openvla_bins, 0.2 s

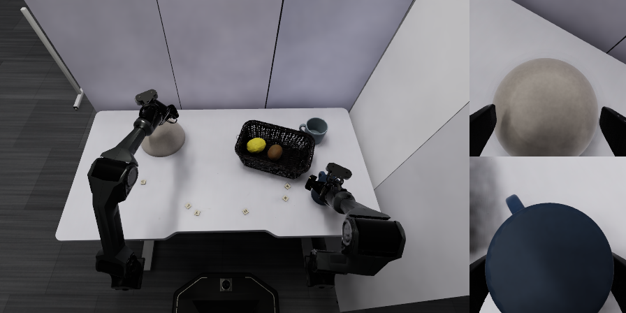R 338 120 965, 27 4 96, 86 43 -26, 99. L -306 -142 1043, -30 4 95, 85 -44 29, 99. Camera 946, 0 -53 -85

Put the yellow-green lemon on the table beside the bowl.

127 124 121 128 128 128 254 121 121 135 128 127 126 255
